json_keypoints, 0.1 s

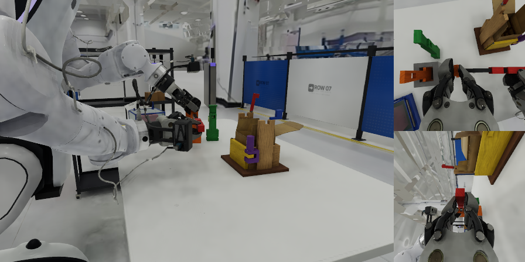R 396 -107 110, 98 17 1, 1 3 -100, 18. L 446 47 134, 72 -25 -65, -26 -96 9, 8. Camera 161 -746 267, 33 91 -24, 94 -34 0
{"right": {"points": [277.5, -127.6, 108.6, 395.5, -107.3, 129.2, 395.8, -106.1, 91.5]}, "left": {"points": [360.0, 76.9, 211.4, 442.6, 33.0, 134.9, 449.8, 60.0, 132.4]}}

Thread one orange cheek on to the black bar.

{"right": {"points": [280.3, -117.1, 107.6, 398.3, -96.7, 119.4, 398.5, -96.0, 99.4]}, "left": {"points": [360.0, 76.9, 211.4, 443.6, 36.9, 134.5, 448.8, 56.1, 132.7]}}
